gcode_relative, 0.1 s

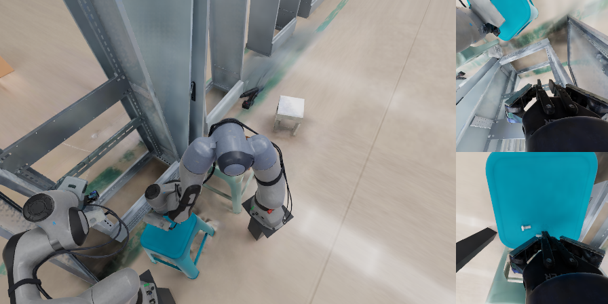R 241 75 17, -1 0 -100, 81 58 0, 4. L 344 309 373, 45 1 -89, 2 100 2, 26. Camera -227 20 1208, 44 -31 -84, -58 -82 0

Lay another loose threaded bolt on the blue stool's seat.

T1 G91 G1 X0.0 Y0.0 Z0.0 A0.0 B0.0 C0.0 S19.5
